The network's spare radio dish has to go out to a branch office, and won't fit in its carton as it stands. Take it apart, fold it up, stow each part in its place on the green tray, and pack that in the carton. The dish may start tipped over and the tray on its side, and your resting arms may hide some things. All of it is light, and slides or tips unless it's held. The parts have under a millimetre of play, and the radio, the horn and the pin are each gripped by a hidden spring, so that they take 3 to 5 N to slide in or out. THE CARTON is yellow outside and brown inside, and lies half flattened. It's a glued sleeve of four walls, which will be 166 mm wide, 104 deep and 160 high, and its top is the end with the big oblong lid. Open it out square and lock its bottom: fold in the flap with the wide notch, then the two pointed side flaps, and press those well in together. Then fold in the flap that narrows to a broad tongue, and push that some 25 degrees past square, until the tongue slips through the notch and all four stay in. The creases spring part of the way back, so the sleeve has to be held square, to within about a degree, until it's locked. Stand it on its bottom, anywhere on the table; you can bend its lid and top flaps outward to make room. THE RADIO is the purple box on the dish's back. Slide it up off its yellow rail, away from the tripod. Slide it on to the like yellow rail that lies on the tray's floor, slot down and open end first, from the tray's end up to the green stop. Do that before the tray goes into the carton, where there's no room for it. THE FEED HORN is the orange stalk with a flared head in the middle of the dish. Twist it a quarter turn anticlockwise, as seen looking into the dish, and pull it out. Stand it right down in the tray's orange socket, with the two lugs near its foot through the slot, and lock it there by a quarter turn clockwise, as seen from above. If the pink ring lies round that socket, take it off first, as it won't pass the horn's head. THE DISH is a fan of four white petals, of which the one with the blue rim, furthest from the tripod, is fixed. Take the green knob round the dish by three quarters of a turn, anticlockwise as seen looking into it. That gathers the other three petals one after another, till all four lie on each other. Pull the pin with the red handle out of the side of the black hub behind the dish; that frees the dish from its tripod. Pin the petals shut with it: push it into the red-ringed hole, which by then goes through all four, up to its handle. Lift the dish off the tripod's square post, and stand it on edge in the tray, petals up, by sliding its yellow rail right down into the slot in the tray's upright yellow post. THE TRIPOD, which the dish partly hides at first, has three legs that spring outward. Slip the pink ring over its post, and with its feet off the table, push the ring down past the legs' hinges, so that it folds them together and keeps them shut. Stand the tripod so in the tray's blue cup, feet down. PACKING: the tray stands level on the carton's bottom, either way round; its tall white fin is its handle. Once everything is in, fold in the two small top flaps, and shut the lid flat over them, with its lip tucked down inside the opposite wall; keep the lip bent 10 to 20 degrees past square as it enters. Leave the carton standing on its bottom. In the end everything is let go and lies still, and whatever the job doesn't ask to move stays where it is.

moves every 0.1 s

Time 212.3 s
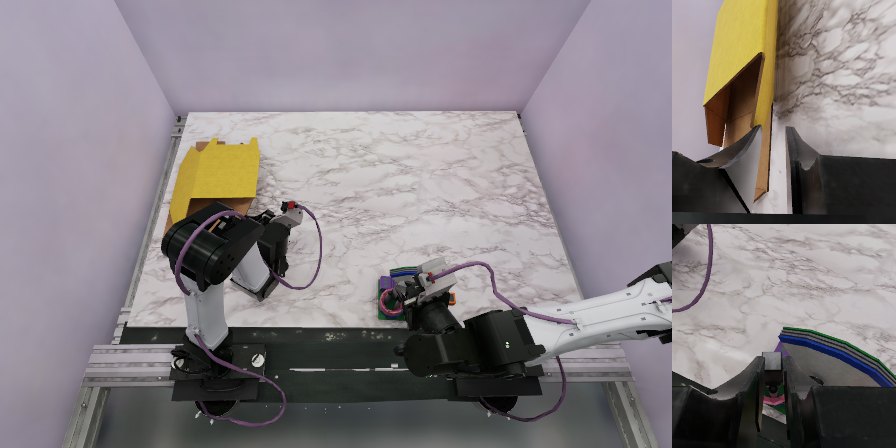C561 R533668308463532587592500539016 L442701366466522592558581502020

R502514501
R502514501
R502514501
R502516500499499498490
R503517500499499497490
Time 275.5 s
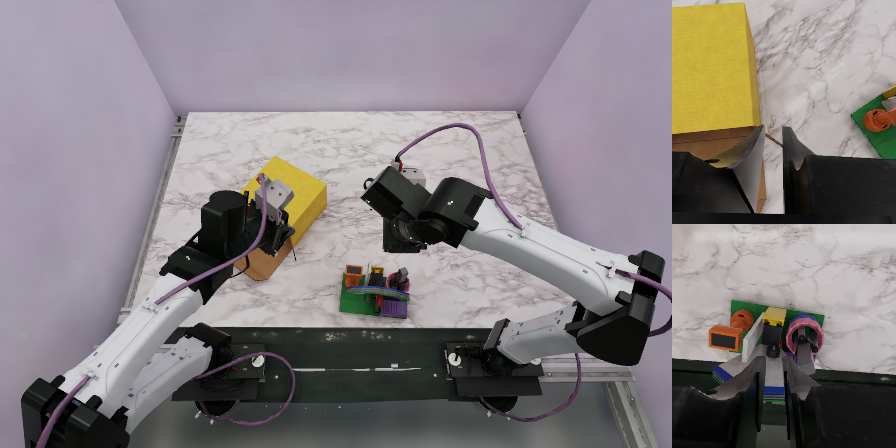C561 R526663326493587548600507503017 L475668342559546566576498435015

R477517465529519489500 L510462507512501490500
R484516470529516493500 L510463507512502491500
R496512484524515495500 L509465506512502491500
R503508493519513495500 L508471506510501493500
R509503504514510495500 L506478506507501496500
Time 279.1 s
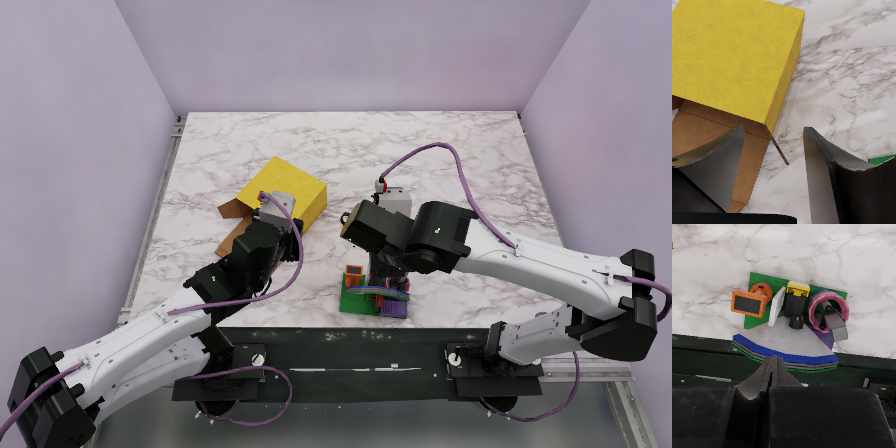C561 R521662317488588546599509508000 L474670343526537589596502471049

R497477537509450531500 L497543501501495497500
R498482536520454527500 L499539501502497497500
R501483537528459524500 L501535501502498496500
R502484536533464520500 L502526503504498495500
R504484537536468518500 L503520503504498495500
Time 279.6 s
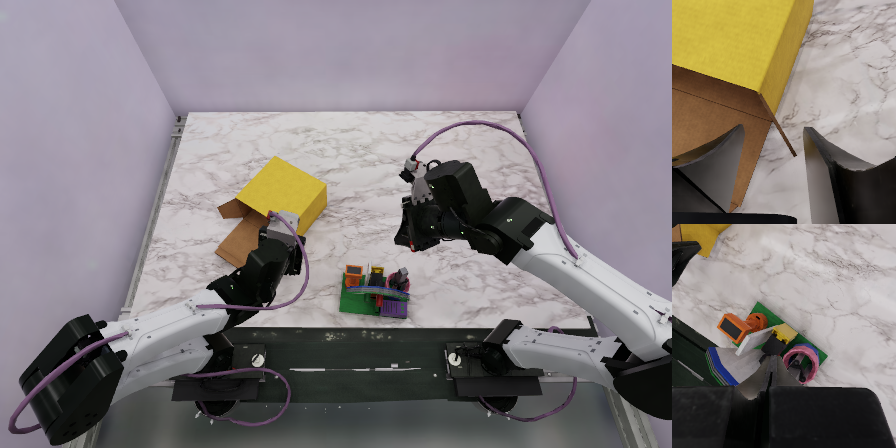C561 R532661332448572546582528550000 L472691342522543588596505473049

R505483539538471514500 L503514503505498494500
R505483540540473511500 L503511503505498494500
R503479540539475509500 L502506502504498494500
R501476539539477507500 L501501501504498495500
R498473533532480506500 L501496501504498495500
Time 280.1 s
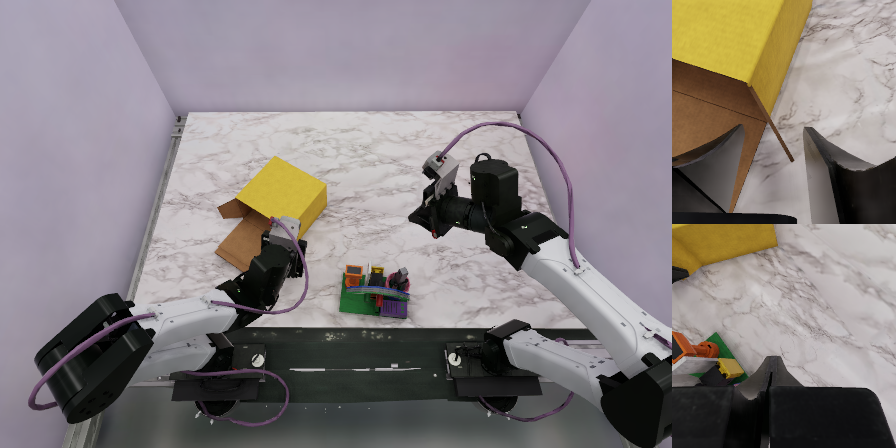C561 R541661347434551555569512572000 L473695343523540589596504474049

R496474528526483505500 L499497500503498496500
R492479517518486504500 L498501498501499497500
R491484509512489504500 L497503497
R489485504509491504500 L498502498
R491486502507493504500
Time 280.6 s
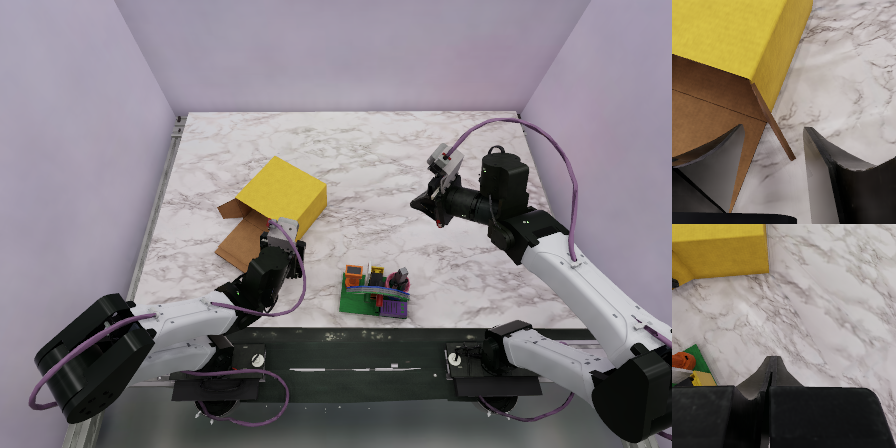C561 R541658352428542556562502578000 L473695343523539589597502474049

R492488502506494504500 L500497501
R493489502505495504500 L500498500
R494490502504496503500
R496494502503497502500
R497497501
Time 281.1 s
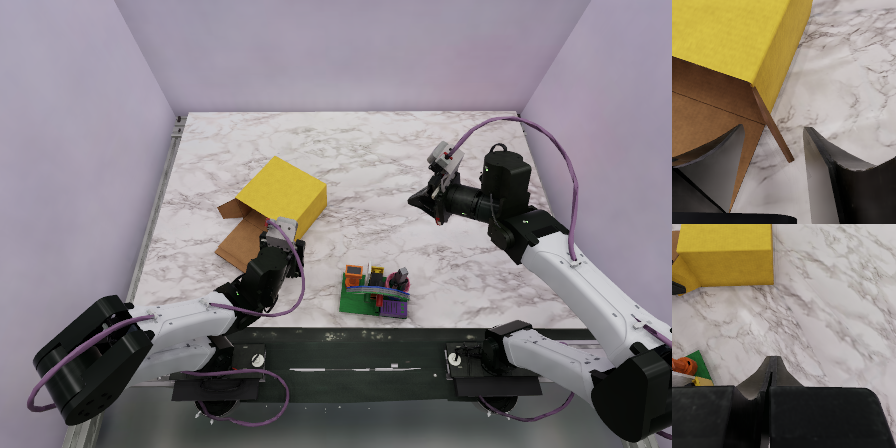C561 R539656352425538554558500581000 L473694343523538590597501474049

R499498501
hold
hold
hold
L501504505500501501500
L502506509501503501500
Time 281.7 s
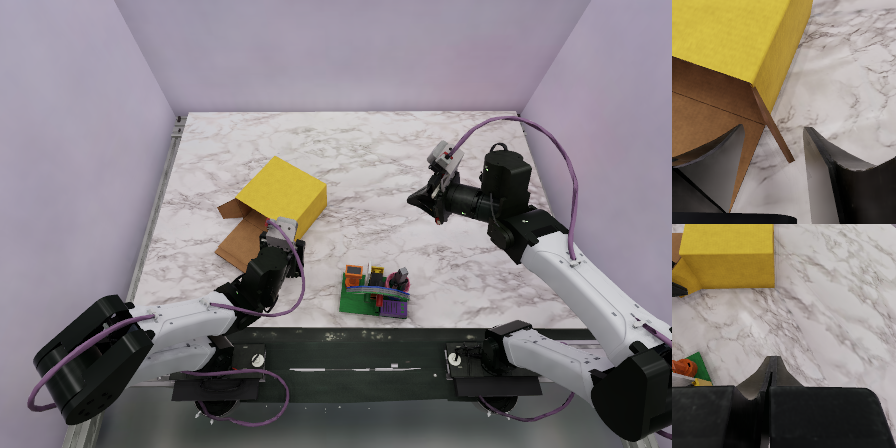C561 R539655352424537554557500582000 L473695343523538590597501475049

L504508514501504501500
L507506516502506500500
L510500513503507499500
L512496512504508499500
L512494512504507499500
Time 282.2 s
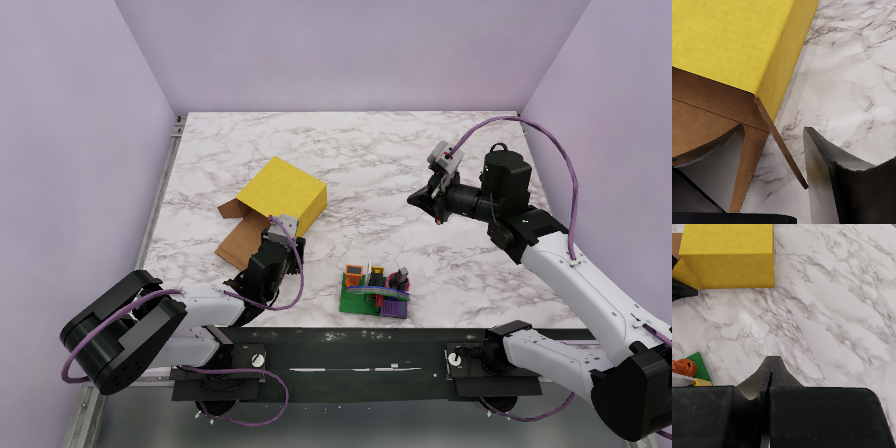C561 R539655352424537554557500582000 L473699347524540589596501473049

L511496512504507499500
L510497511503506500500
L511495513504506500500
L512493514504506500500
L512493514504506499500
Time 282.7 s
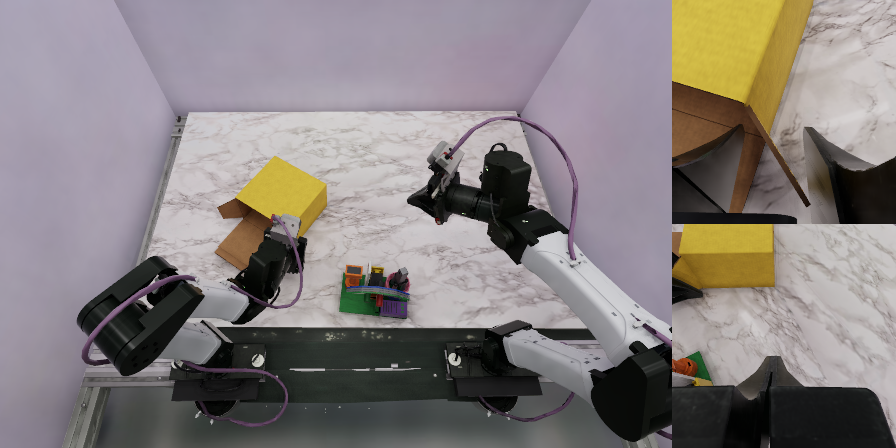C561 R539656352424537554558500582000 L473702349527540588595503470049

L511490513504505499500
L511488511505505498500
L511487510505504498500
L511488510504504498500
L510490509503504499500
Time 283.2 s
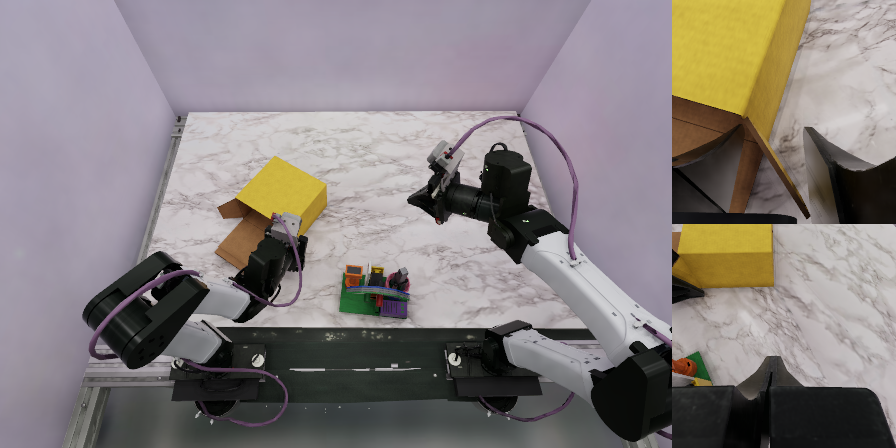C561 R539656352424537554558500582000 L474701350529539588595502468049

L508491508503503499500
L505494505
L502498501
hold
hold
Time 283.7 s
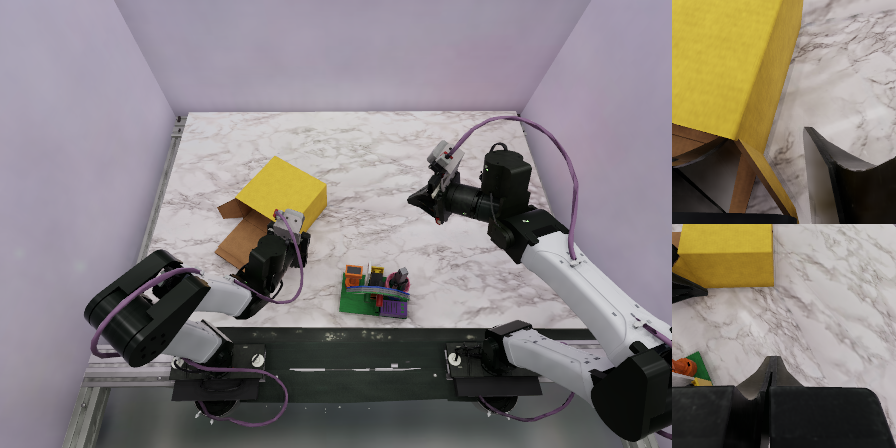C561 R539656352424537554558500582000 L476699352531536588594502466049

L499500500500500500460
L499500500500499500460
L499500500500500500461
L500501499499500500489
L499501500499500500495
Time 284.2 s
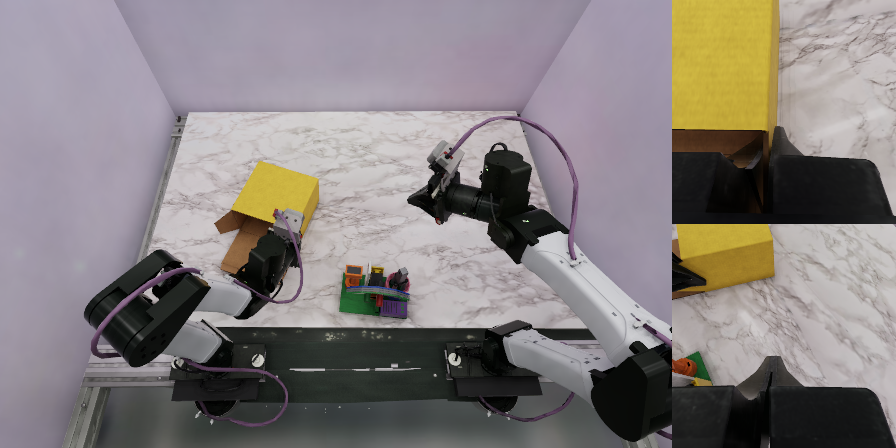C561 R539656352424537554558500582000 L476699352531536588594503466003

hold
hold
hold
hold
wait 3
L500502498
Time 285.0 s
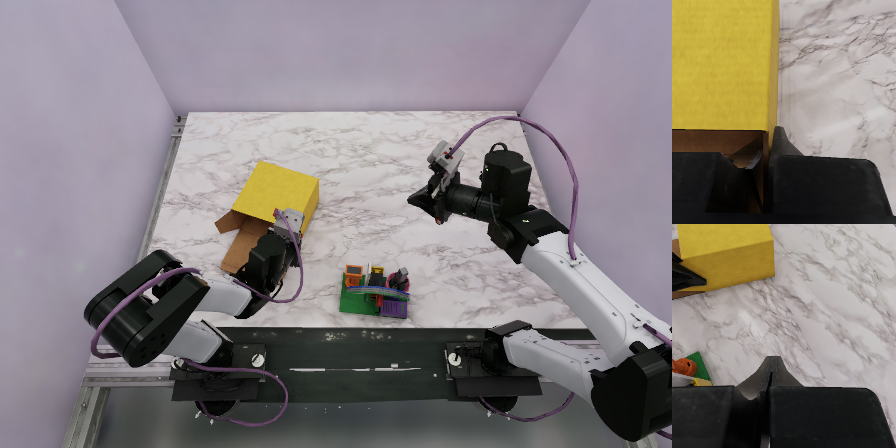C561 R539656352424537554558500582000 L476699352531536588594502466003

L500501498
L500501499
L499501499
L499502499
L500502499
hold
L499502499
L499502499
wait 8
L503509485488513507498
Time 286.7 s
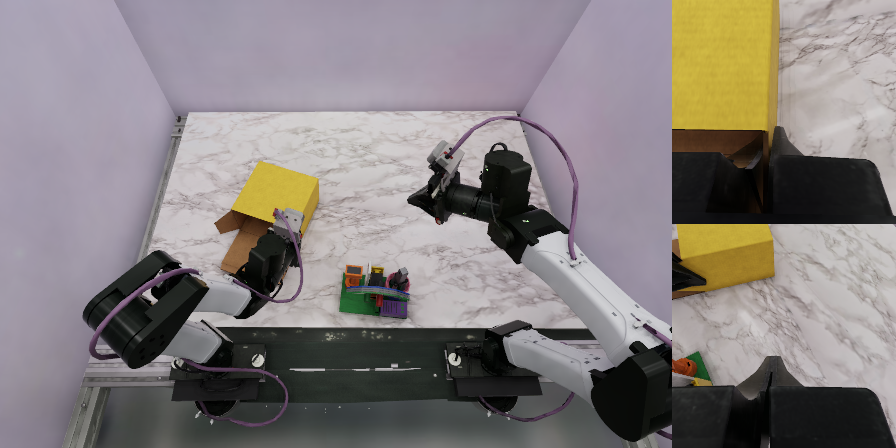C561 R539656352424537554558500582000 L476699352531536588594502466003

L505518470475526513498
L509506469472535515498
L513498468471542516498
L513494470473543517498
L511490471476544517498
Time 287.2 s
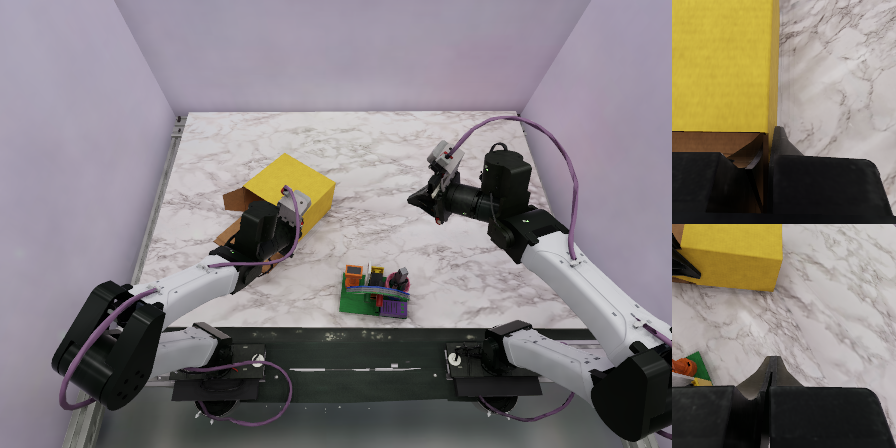C561 R539656352424537554558500582000 L478692351549557566579503439003

L508489472480543518498
L506487475483542519498
L505487477487541520498
L505485479489541521498
L503484482492539522498
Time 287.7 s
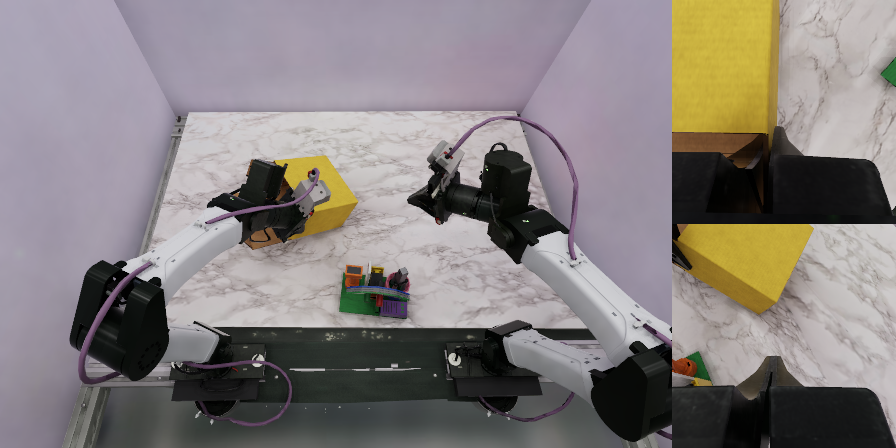C561 R539656352424537554558500582000 L481684350555577533546505411003

L502483484494539524498
L503482485497539525498
L502481488499538526498
L501481493503536527498
L500481497505535527498
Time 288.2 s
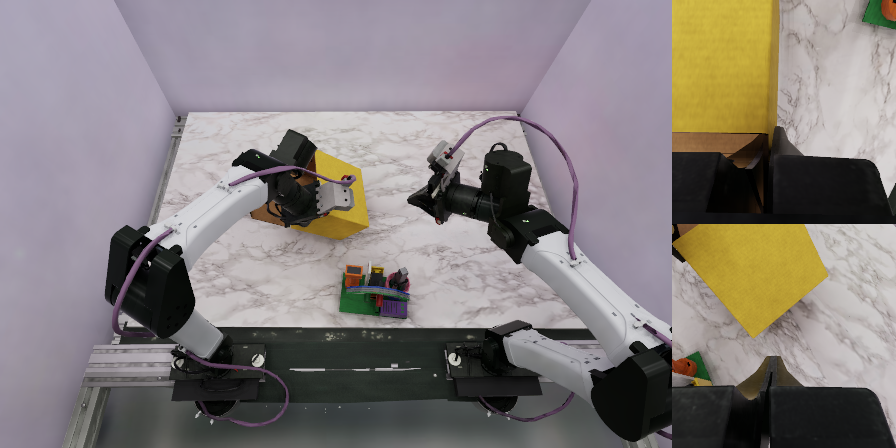C561 R539656352424537554558500582000 L484677349541591511504510401003

L500483499507534528498
L501483501508533528498
L504485503509532528498
L506487504510531527498
L508490504510530526498
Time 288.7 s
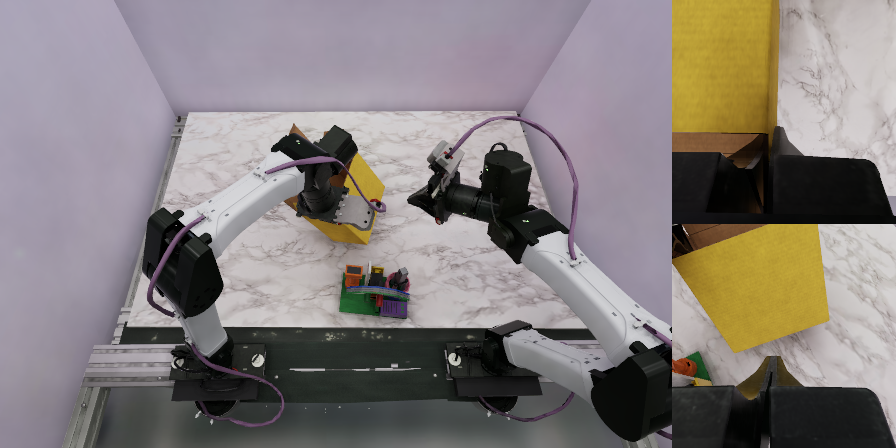C561 R539656352424537554558500582000 L489673351516598509464514408003

L509491505511530526498
L509493506511530525498
L510495507511530525498
L509496508511530525498
L509497510511530526498
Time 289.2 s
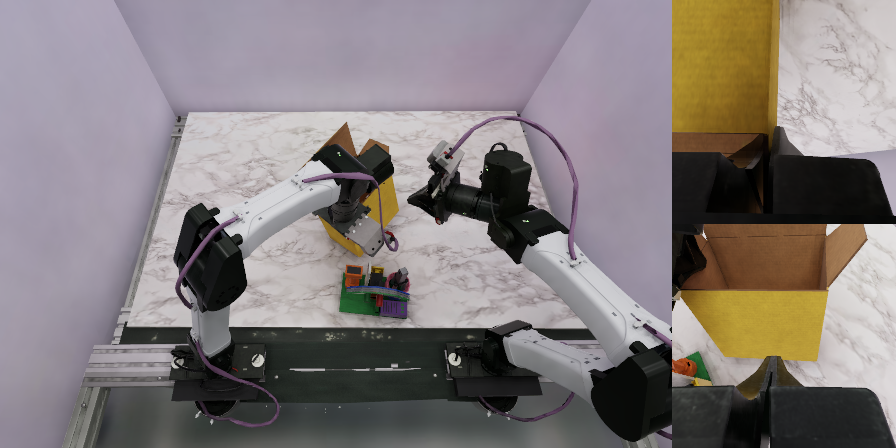C561 R539656352424537554558500582000 L496674352495598518432510427003

L507499511509528523498
L505500512508525521498
L500503510505517516498
L498507508504511511498
L498506505502507507498
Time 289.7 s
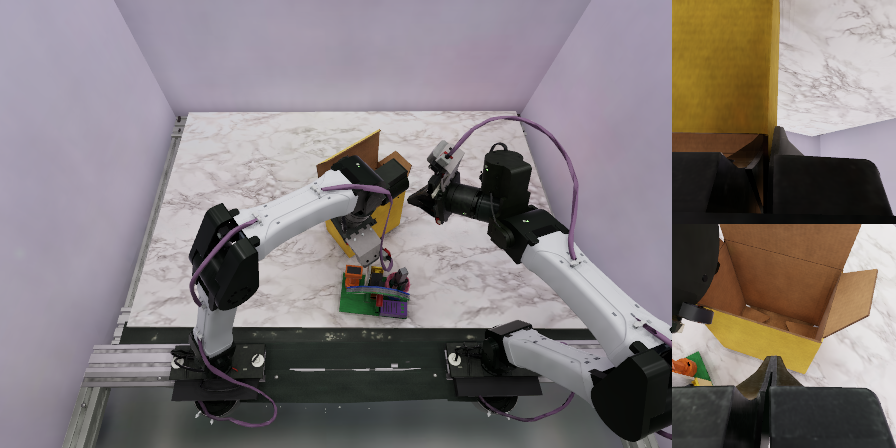C561 R539656352424537554558500582000 L498674355484595528417503444003

L498505502501505506498
L498505500500504505498
L497505499500503505498
L497505499500503505498
L497505499500503505498
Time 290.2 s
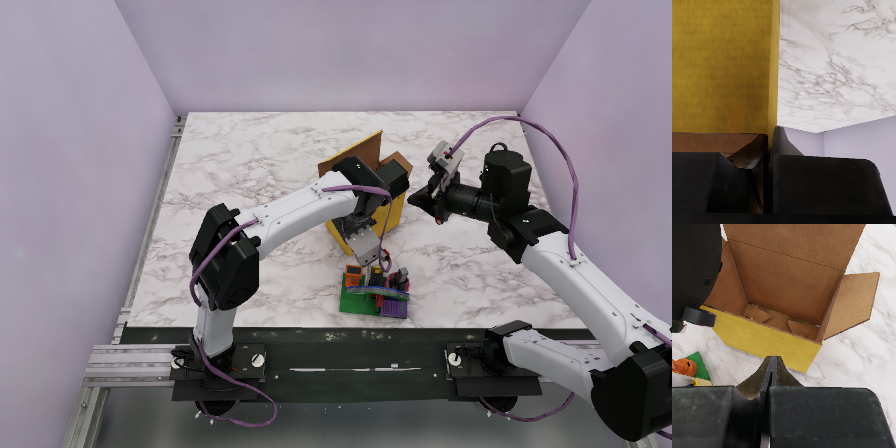C561 R539656352424537554558500582000 L498675355483594530416502445003

L497504498499502504498
L498504498499502503498
L498504498
L498504498
L498503497
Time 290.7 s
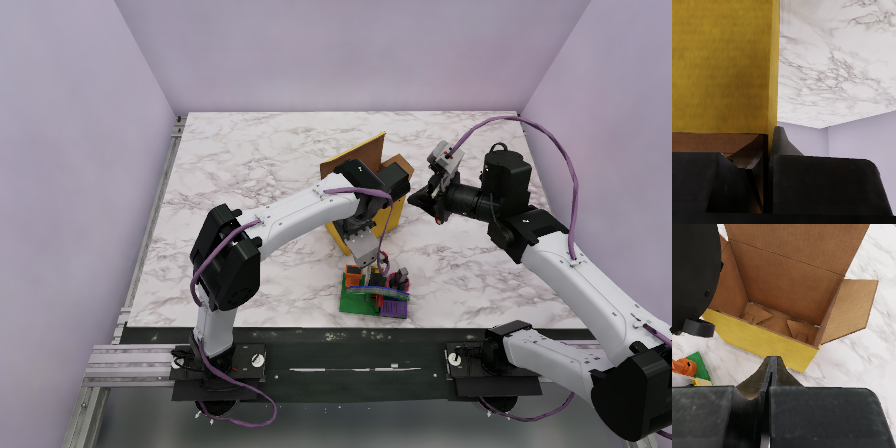C561 R539656352424537554558500582000 L498675355482593531415501447003

L498503497
L498503498
R492498511 L499503498
R485496522501501499500 L499503498
R477495533500501499500 L499503498
R473494537500501498500 L499503498
